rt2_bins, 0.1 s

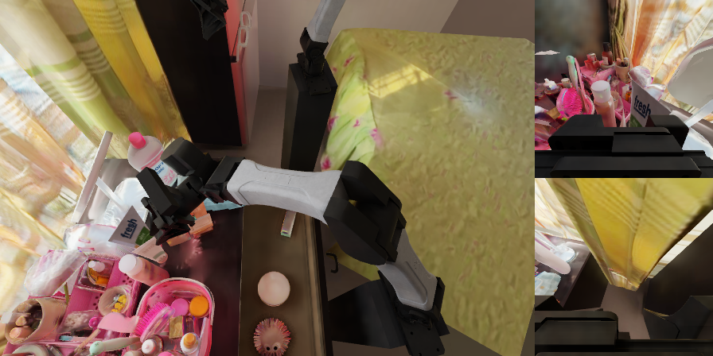R 335 -382 229, 73 1 -69, 1 -100 0, 74. L 516 141 112, 85 40 -35, 44 -90 2, 23. Camera 323 366 714, -10 -46 -88, -98 21 0

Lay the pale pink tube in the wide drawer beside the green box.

0 128 128 128 128 128 128 0 130 129 127 128 128 128 175
